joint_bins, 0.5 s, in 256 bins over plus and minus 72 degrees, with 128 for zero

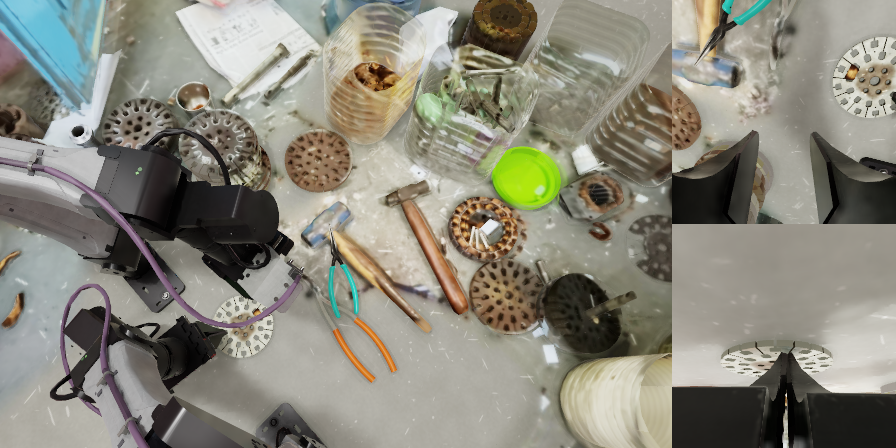R joints 102 97 53 -49 14 -69, 20 23 16, 25 0 -97, 14 99 3, 0. L joints -52 66 57 -55 4 29, 154 41 141, 21 -38 -90, -97 -17 -16, 42. Camera 114 -167 799, 23 24 -94, 72 -70 0

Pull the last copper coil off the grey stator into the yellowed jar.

128 128 128 128 128 128 0 112 167 135 128 129 128 123
